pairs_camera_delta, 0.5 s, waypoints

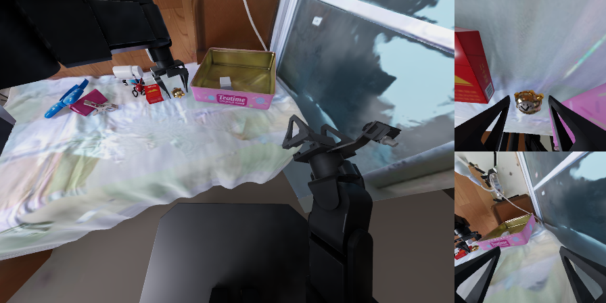R 202 -65 309, -1 -88 48, 95 15 29, 99. L -191 -229 490, 12 64 76, 84 -47 27, 65. Base. Camera 326, 0 -51 -86

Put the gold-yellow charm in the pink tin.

R: position x=+0 y=+0 z=+0 | L: position x=+3 y=+3 z=+1 rotation rx=-0.5 ry=+0.4 rz=-0.4 grip=-19 | base forward=+0 left=+0 turn_left=+0.0
